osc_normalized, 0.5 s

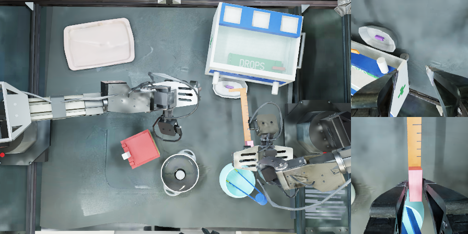R -52 -236 106, 20 3 -98, 7 -100 -1, 18. L 135 -65 90, 26 -51 -82, 14 86 -49, 40. Camera 1 -1 861, 6 -3 -100, 0 -100 3

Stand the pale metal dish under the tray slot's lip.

[0.092, -0.325, 0.148, -0.003, 0.032, 0.569, 1.00, 0.000, 0.000, 0.000, 0.000, 0.000, 0.000, -0.39]
